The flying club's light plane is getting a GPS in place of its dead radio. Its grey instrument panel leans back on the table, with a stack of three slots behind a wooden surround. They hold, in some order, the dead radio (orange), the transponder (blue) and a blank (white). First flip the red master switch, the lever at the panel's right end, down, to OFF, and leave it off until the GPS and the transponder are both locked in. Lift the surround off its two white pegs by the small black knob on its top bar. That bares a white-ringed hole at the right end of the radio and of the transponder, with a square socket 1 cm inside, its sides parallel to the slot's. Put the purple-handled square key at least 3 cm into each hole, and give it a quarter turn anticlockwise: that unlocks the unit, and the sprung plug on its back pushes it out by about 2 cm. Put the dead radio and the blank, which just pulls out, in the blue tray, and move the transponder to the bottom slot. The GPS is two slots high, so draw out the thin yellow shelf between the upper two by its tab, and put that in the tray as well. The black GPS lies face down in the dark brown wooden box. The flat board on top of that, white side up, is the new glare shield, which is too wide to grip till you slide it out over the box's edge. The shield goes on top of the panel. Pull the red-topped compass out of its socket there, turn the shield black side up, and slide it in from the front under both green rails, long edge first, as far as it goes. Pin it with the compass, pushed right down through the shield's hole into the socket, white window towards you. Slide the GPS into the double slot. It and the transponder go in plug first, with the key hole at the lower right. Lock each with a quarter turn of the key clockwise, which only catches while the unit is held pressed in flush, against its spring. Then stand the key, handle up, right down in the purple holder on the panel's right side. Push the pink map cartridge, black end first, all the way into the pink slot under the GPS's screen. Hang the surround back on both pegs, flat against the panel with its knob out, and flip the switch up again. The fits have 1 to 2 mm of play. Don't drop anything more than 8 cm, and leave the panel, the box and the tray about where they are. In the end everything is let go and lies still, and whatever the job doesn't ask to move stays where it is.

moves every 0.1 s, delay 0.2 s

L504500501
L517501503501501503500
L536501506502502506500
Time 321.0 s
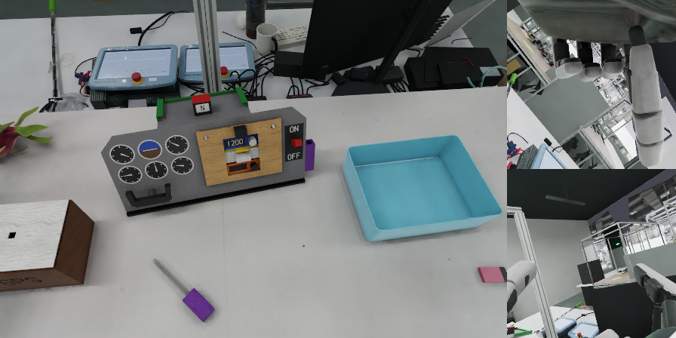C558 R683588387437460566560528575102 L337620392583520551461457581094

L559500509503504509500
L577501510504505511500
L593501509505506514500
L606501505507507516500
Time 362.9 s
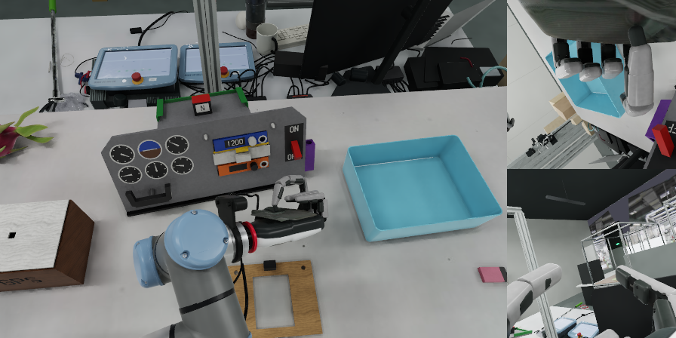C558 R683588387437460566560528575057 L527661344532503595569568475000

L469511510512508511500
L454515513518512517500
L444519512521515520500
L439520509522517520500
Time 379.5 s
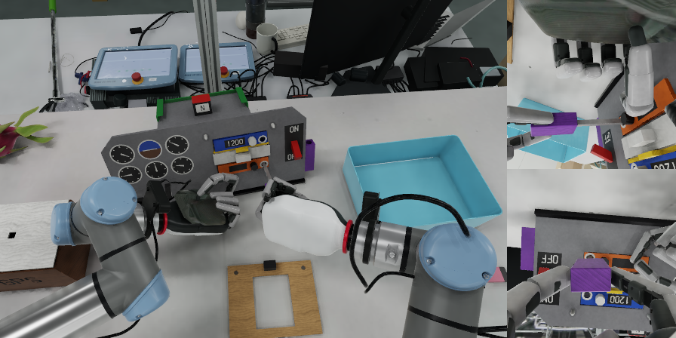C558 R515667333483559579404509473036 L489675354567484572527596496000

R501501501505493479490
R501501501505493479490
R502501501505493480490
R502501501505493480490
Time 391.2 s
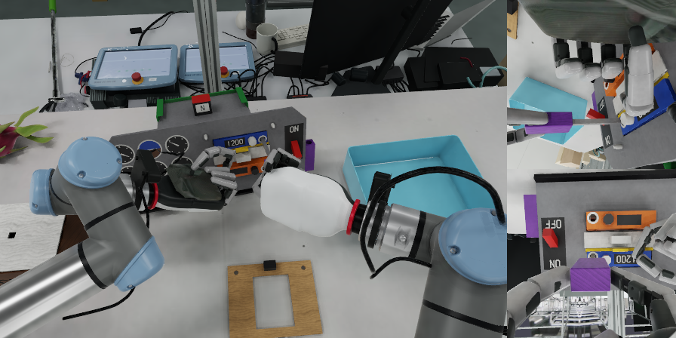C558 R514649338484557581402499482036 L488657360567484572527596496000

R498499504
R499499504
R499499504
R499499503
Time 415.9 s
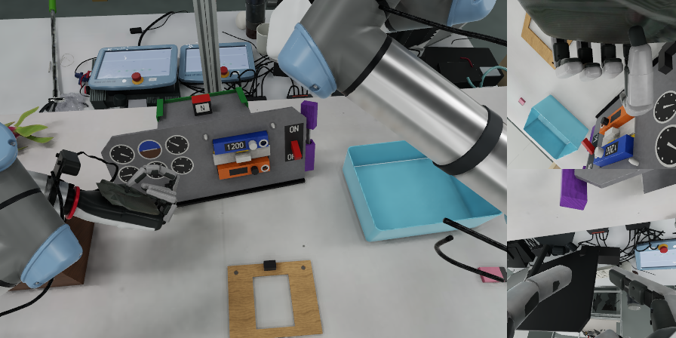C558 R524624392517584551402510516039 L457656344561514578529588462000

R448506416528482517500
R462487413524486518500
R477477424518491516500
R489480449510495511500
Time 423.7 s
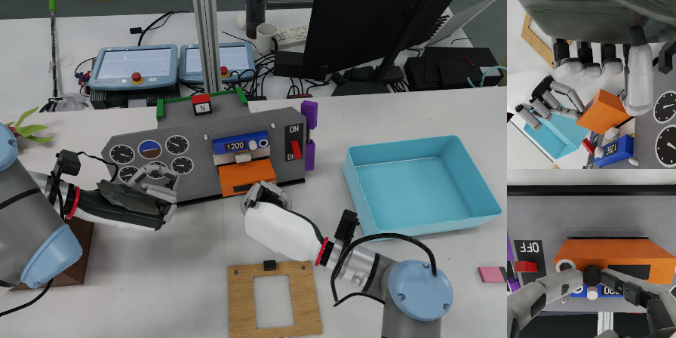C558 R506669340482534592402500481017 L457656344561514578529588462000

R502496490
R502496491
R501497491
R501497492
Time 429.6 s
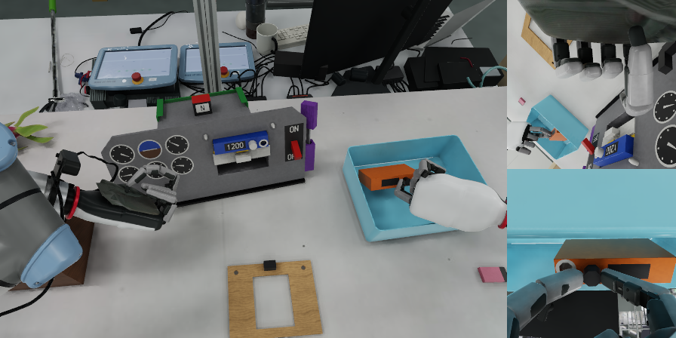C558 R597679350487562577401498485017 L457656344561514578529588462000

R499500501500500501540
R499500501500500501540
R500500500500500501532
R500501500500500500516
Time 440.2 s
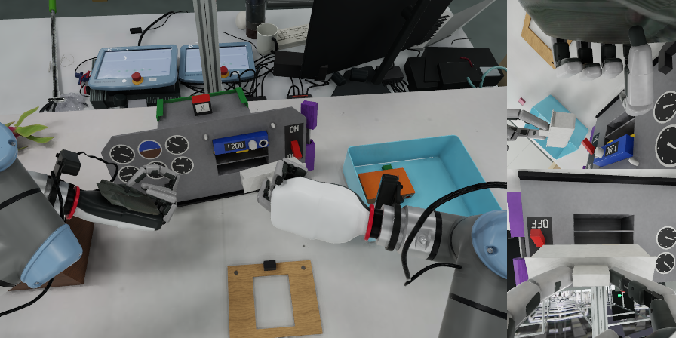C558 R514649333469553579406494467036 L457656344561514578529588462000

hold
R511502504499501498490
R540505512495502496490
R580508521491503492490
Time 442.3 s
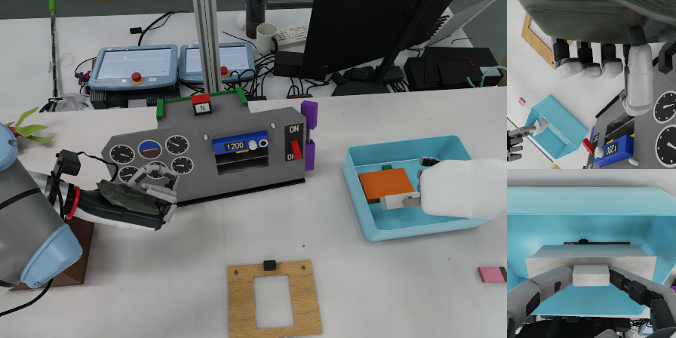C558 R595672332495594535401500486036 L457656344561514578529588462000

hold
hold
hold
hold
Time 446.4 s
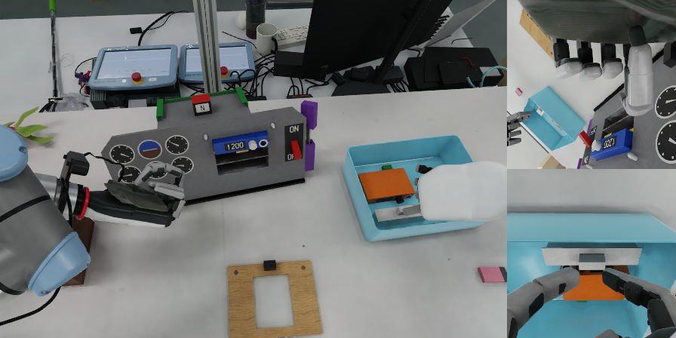C558 R595672328495596527401499486023 L461656346555512582535586464000

L548495509495478482500
L547494504494478481500
L543494499493479480500
L537494494493482480500
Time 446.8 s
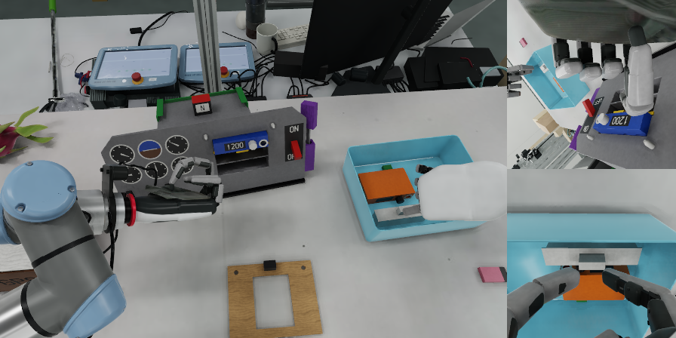C558 R595672328495596527401499486023 L477655351535507594559576473000

L531496492494484482500
L523497492495488486500
L516497494496492491500
L507500496498497495500
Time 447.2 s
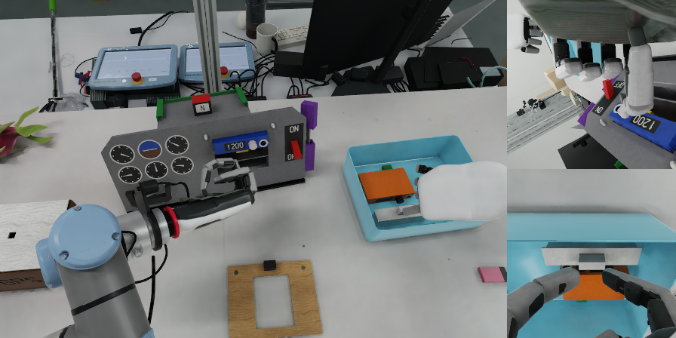C558 R595672328495596527401499486023 L489653350514509599580558483000

L503500498
hold
hold
hold
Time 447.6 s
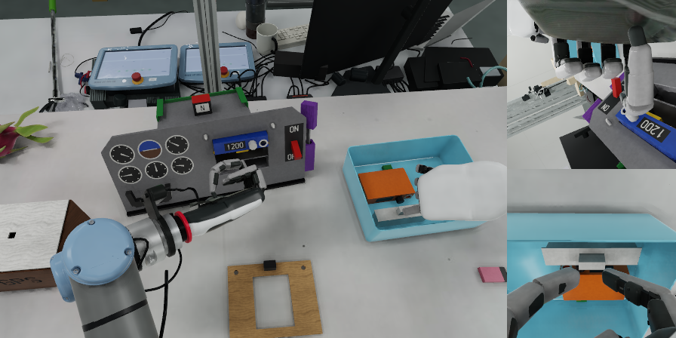C558 R595672328495596527401499486023 L492652349510510599584553486000

hold
L502501501499498498500
L506500506497493493500
L512500513494487485500
L517500517492482478500
L520502517490480473500
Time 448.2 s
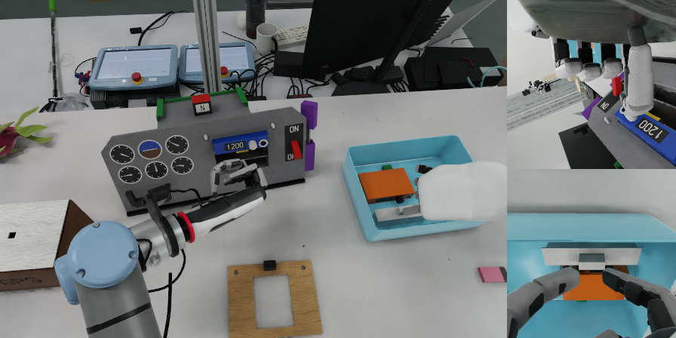C558 R595672328495596527401499486023 L492653350506512599587548489000

L520503513489479470500
L519503509490481471500
L516503505492484475500
L511502502495490484500
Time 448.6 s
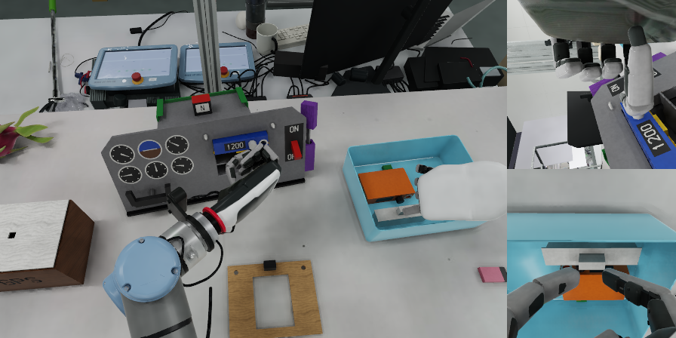C558 R595672328495596527401499486023 L499654355487525596598517509000

L506501500497496492500
L502499500
L502499500
L500498501
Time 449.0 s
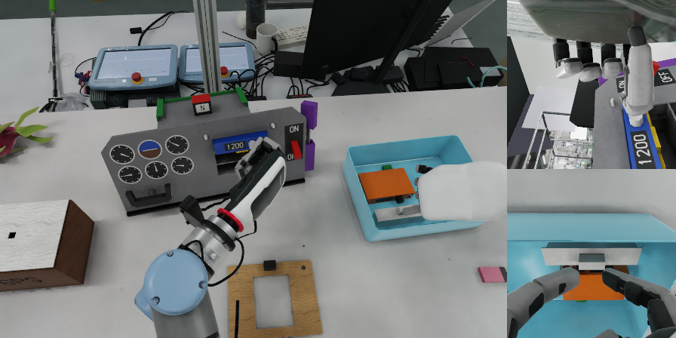C558 R595672328495596527401499486023 L502655356482534592598499520000

L500498501
L500498501
L500498501
hold
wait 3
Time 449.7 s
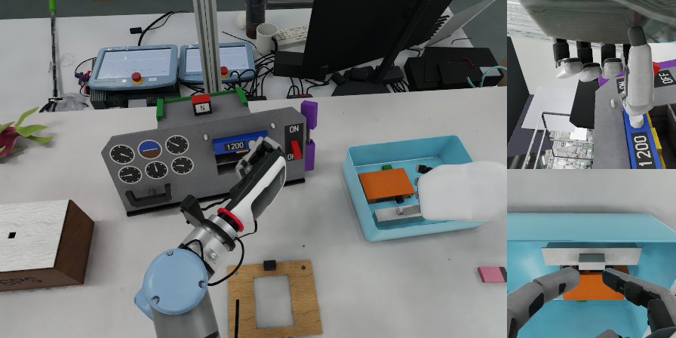C558 R595672328495596527401499486023 L502654356482534592598499519000

L499500502500500500534
L499501504500500500534
L499502506500500500525
L499503506500500500508
L499503506500500500506
L499503506500500500505
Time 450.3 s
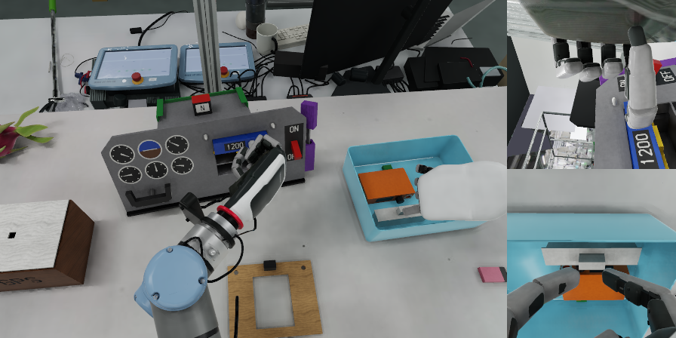C558 R595672328495596527401499486023 L502654358482534592598499519025

L499503505500500500505
L499503505500500500505
L499503504
L499503504
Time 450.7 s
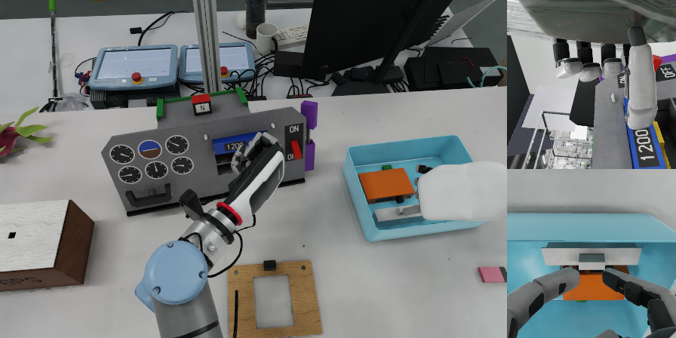C558 R595672328495596527401499486023 L501655359482534592598499520026

L500502503
L500502503
L500502503
L500503503
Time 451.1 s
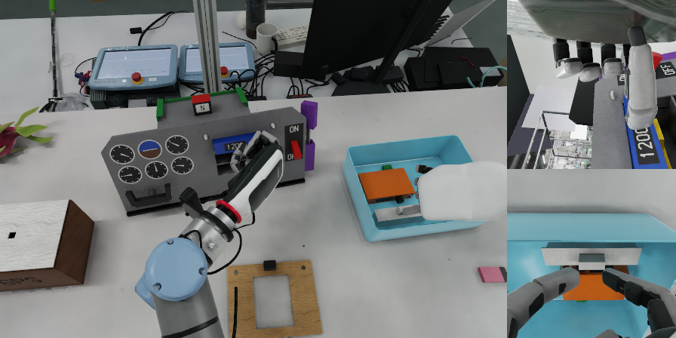C558 R595672328495596527401499486023 L501656361482534592598499520027

L500503503
L500503503
L499502503
L499502503
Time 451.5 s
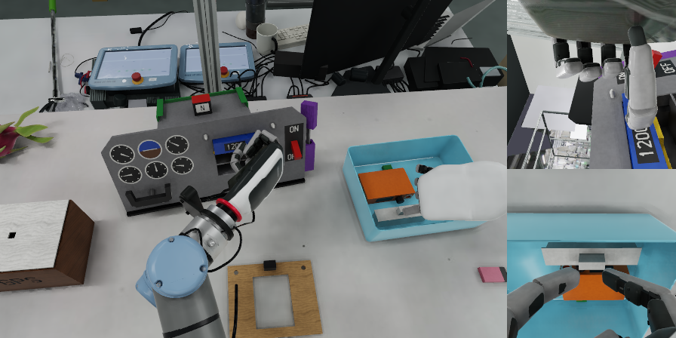C558 R595672328495596527401499486023 L501656362482534592598499520027

L499502503
L500502503
L500502502
hold
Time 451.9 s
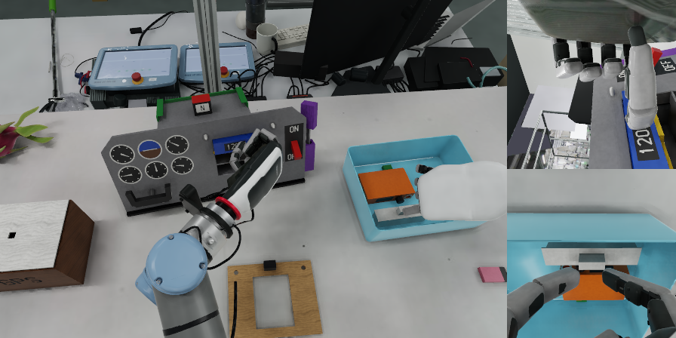C558 R595672328495596527401499486023 L500656363482534592598499520027

hold
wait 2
L500501500500500500468
L500501500500500500468
L500501500500500500490
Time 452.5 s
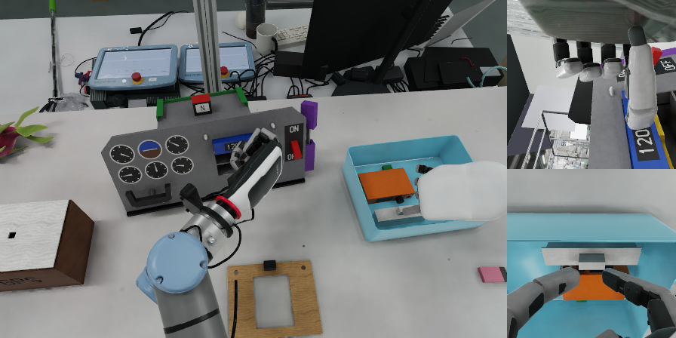C558 R595672328495596527401499486023 L501657363482534592598499520021

L499501500500500500489
L499501500500500500489
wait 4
L501498495
L502496489
L503495485
L504495484
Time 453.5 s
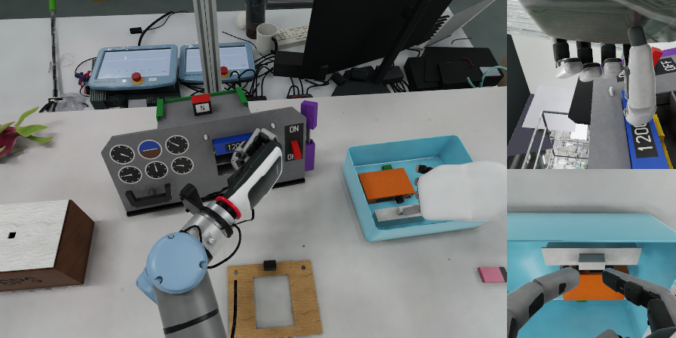C558 R595672328495596527401499486023 L501656363482534592598499519017

L504494484
L504494485
L504494485
L505494485
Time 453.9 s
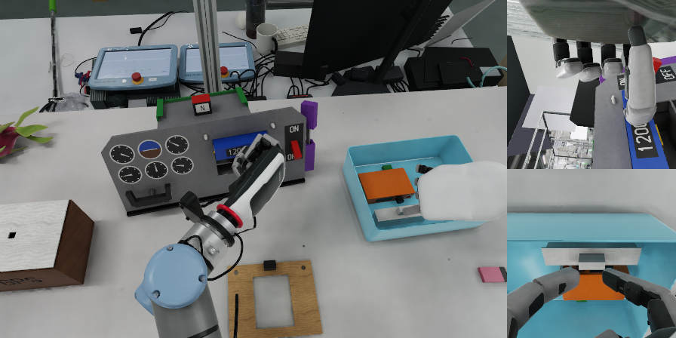C558 R595672328495596527401499486023 L502654357482534592598499520017

L505494484
L505494484
L505494484
L505494484
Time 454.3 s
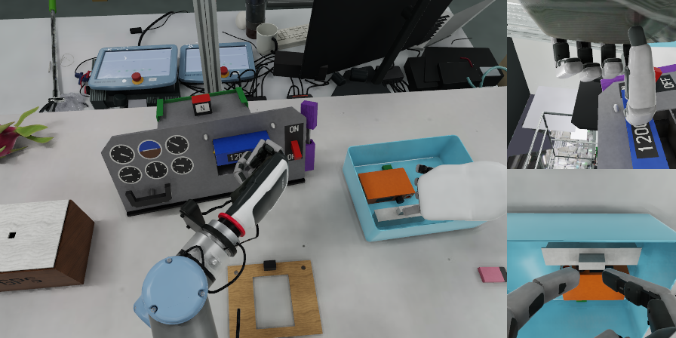C558 R595672328495596527401499486023 L503653353482534592598499520017

L505494484
L505494484
L505494485
L505499485
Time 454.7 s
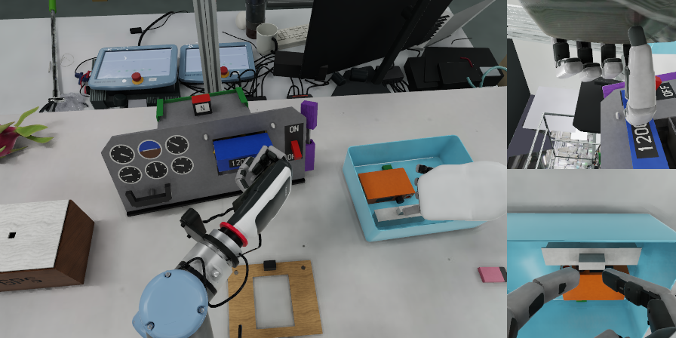C558 R595672328495596527401499486023 L504651347482534592598499520017

L504504485
L504510487
L504512491
L504513493
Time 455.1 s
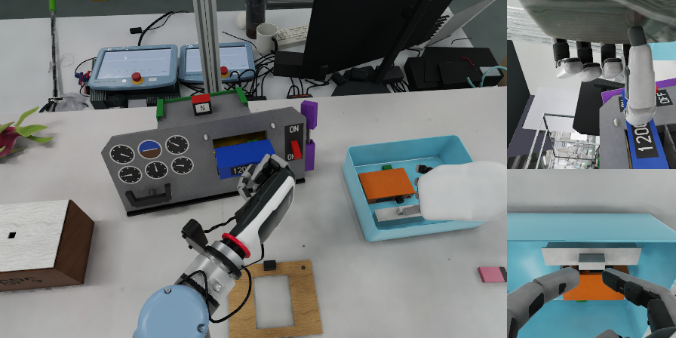C558 R595672328495596527401499486023 L505651343482534592598499520017

L503513494
L503512494
L503511495
L503510495
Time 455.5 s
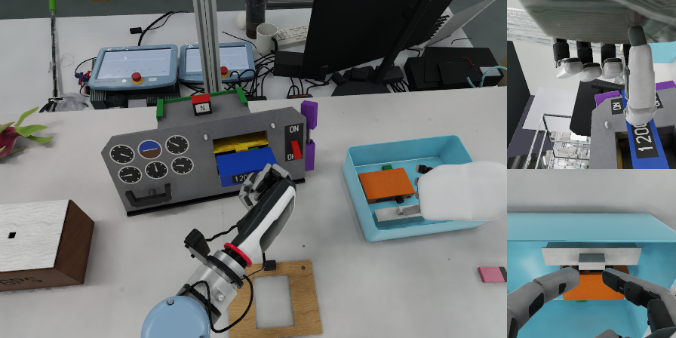C558 R595672328495596527401499486023 L506656340482534592598499520017

L503509495
L503509495
L503508495
L502507496
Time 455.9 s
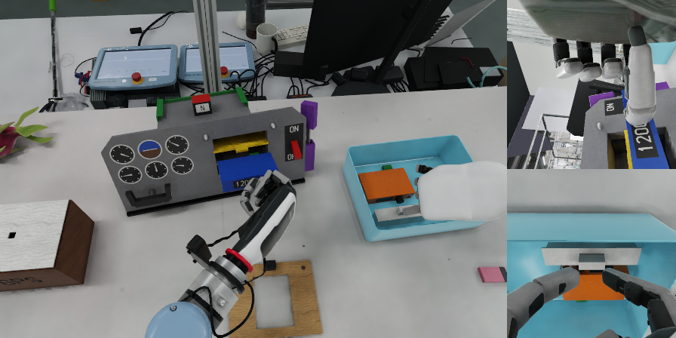C558 R595672328495596527401499486023 L506659339482534592598499520017

L502506496
L502506496
L502504497
L502504497
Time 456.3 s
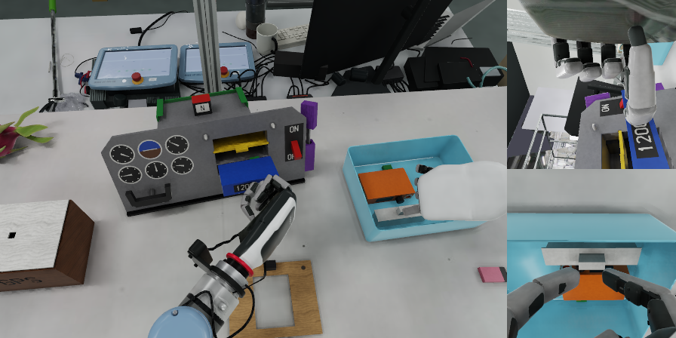C558 R595672328495596527401499486023 L506661338482534592598499520017

L502503497
L502504497
L502503497
L502504498
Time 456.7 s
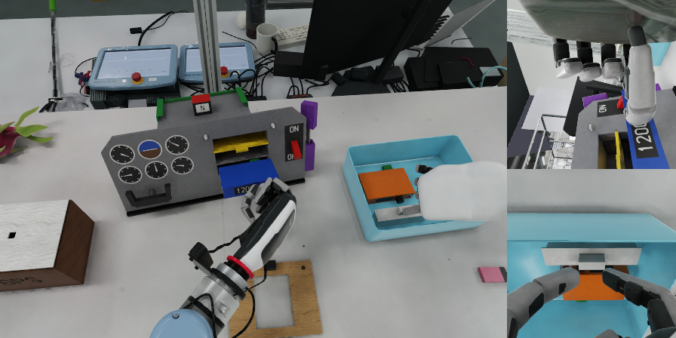C558 R595672328495596527401499486023 L506663338482534592598499520017

L503503497
L502503498
L502503497
L502503498
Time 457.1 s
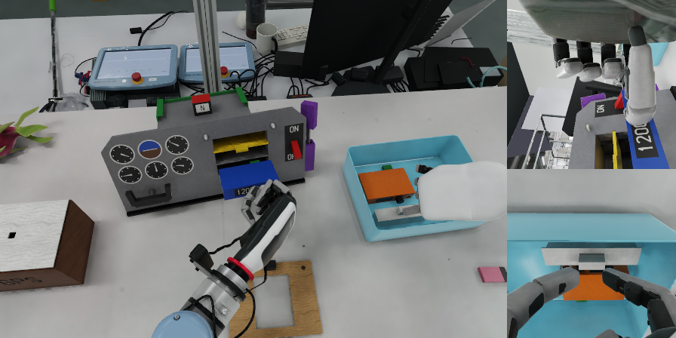C558 R595672328495596527401499486023 L507664337482534592598499520017

L502503497
L502503497
L503503497
L503503498
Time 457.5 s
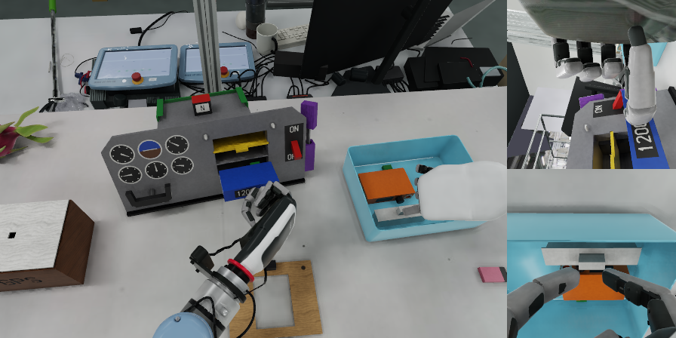C558 R595672328495596527401499486023 L507665337482534592598499520017

L502502498
L503500498
L502500498
L502500498
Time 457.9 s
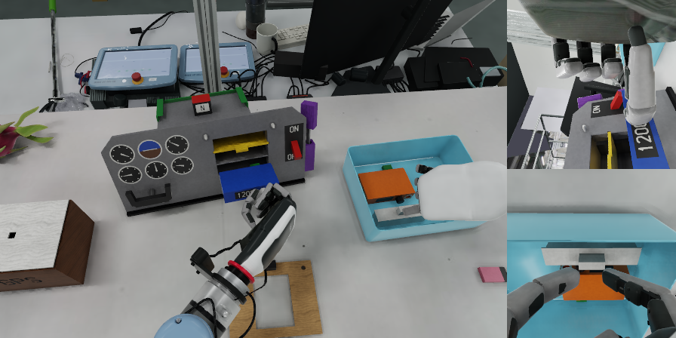C558 R595672328495596527401499486023 L507667336482534592598499520017

L502499498
L502499499
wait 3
L499501505
L496503510501499501490
L496504511
L496503512
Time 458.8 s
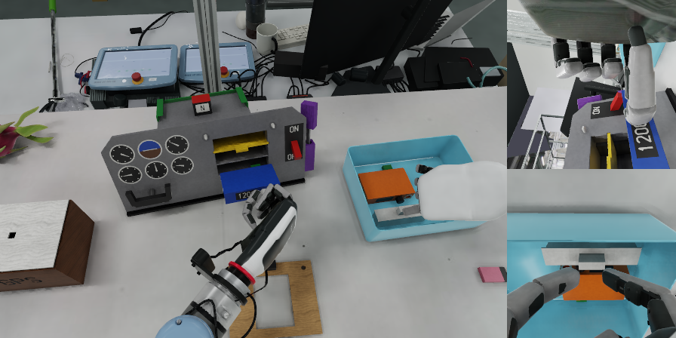C558 R595672328495596527401499486023 L507667337482534592598499519017

L497503512
L497504514
L497504513
L497504515
